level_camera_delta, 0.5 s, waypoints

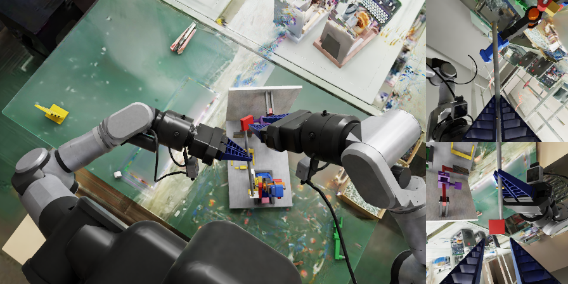R 103 718 251, -52 78 35, -81 -31 -51, 41. L 87 820 197, 92 17 -35, 17 65 74, 8. Camera 1130, 0 96 28, 100 0 0

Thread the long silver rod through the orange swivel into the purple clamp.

R505506463522476485492 L469489524466490494492
